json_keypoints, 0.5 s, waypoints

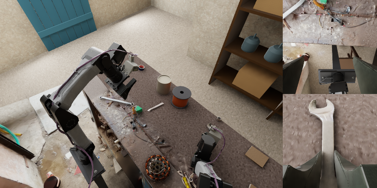R 569 -46 11, 92 20 -33, 20 -98 -2, 21. L 279 357 288, 45 0 -89, -1 -100 0, 87. Camera -4 -133 845, 45 53 -72, 76 -65 0
{"right": {"points": [457.6, -70.0, 50.7, 564.4, -26.3, 11.9, 572.7, -66.6, 11.0]}, "left": {"points": [225.4, 357.1, 394.8, 278.7, 303.2, 287.5, 279.8, 410.2, 287.7]}}

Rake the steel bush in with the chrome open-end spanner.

{"right": {"points": [500.4, -125.2, 58.1, 612.1, -102.6, 19.3, 614.4, -122.5, 19.2]}, "left": {"points": [225.4, 357.0, 394.9, 278.8, 303.2, 287.7, 279.9, 410.2, 287.8]}}
